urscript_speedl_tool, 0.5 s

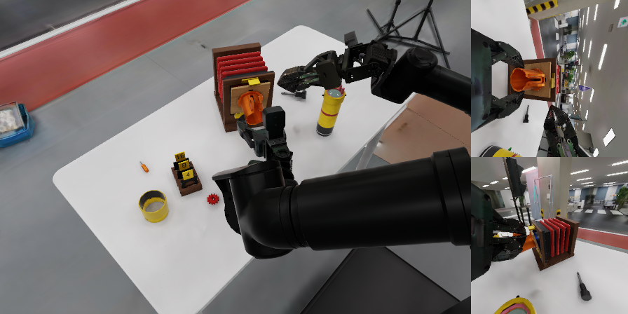R 126 596 755, -83 50 25, 48 87 -14, 0. L 54 683 721, -22 20 95, 97 -3 23, 62. Camera 789, 0 77 63, 100 0 0

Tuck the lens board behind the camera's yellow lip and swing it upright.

speedl(in_tool([0.000, 0.000, 0.000, 0.00, 0.00, 0.00]), a=5) # right
rq_move(255) # right
speedl(in_tool([0.001, -0.002, 0.008, 0.00, 0.00, 0.00]), a=5) # left
rq_move(200) # left
